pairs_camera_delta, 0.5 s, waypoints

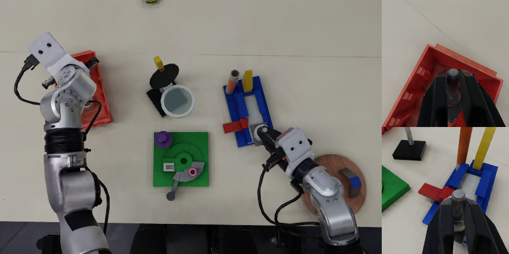R 153 11 781, -56 -61 56, 79 -59 14, 11. L -264 -133 801, -38 -39 84, 75 -66 3, 11. Camera 851, 0 -21 -98

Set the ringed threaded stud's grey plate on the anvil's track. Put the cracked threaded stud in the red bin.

R: position x=-1 y=+1 z=+15 rotation rx=-0.3 ry=+0.1 rz=+0.2 grip=-11 | L: position x=+1 y=+7 z=+31 rotation rx=+0.0 ry=-0.1 rz=-0.1 grip=-11
